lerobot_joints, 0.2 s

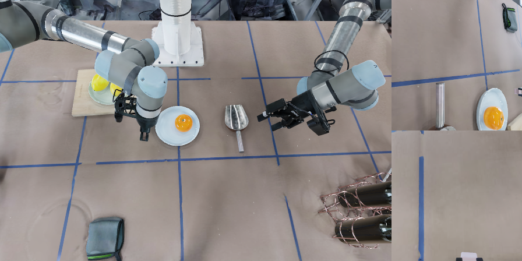R joints 34 -43 82 -101 103 155, 517 -136 76, 6 -23 -97, -99 7 -8, 20. L joints -55 -111 -77 -169 -140 -82, 543 291 179, 7 -67 -74, -8 -74 66, 87. Camera 853 4 825, -42 7 -91, 6 100 5
{"right_j1.pos": 34.0, "right_j2.pos": -42.7, "right_j3.pos": 81.7, "right_j4.pos": -101.3, "right_j5.pos": 103.4, "right_j6.pos": 155.1, "right_grip.pos": 23, "left_j1.pos": -55.5, "left_j2.pos": -111.5, "left_j3.pos": -76.7, "left_j4.pos": -169.0, "left_j5.pos": -139.9, "left_j6.pos": -82.2, "left_grip.pos": 100}

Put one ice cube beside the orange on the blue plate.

{"right_j1.pos": 29.2, "right_j2.pos": -37.1, "right_j3.pos": 78.0, "right_j4.pos": -102.4, "right_j5.pos": 104.3, "right_j6.pos": 155.9, "right_grip.pos": 0, "left_j1.pos": -55.5, "left_j2.pos": -111.5, "left_j3.pos": -76.7, "left_j4.pos": -169.0, "left_j5.pos": -139.9, "left_j6.pos": -82.2, "left_grip.pos": 100}
